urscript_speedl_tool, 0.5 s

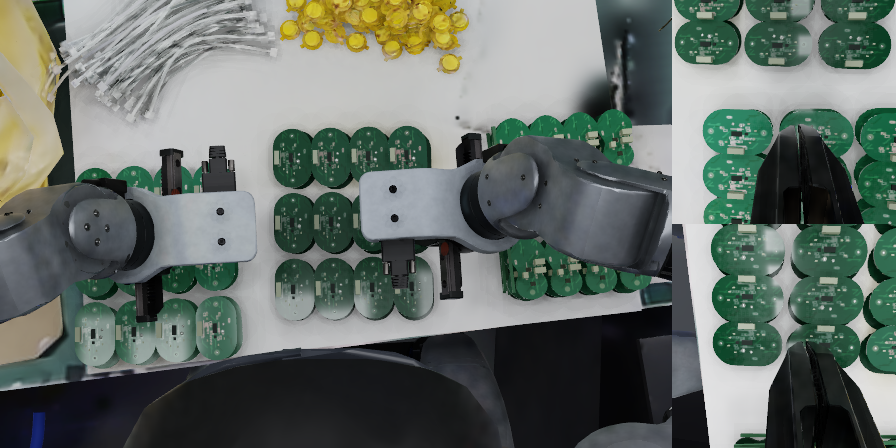R 64 673 94, -41 91 -5, -5 3 100, 0. L -96 666 88, 41 91 10, 6 8 -100, 0. Camera 726, 0 99 15, 100 0 0

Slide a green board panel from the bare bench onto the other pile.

speedl(in_tool([0.050, -0.005, 0.025, -0.01, 0.00, 0.00]), a=5) # right
rq_move(255) # right
speedl(in_tool([-0.052, 0.005, -0.024, 0.01, 0.00, 0.02]), a=5) # left
rq_move(255) # left
